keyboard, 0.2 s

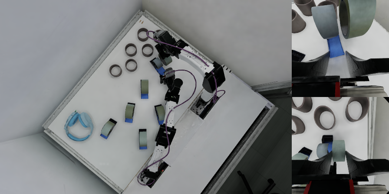R 131 1057 368, -24 91 34, 81 -1 58, 48. L 138 1157 257, -37 34 87, 92 -1 39, 56. Camera 1184, 1 100 7, 100 -1 0

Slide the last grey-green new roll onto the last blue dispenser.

R> a5 r1 s4 x18 L> x27
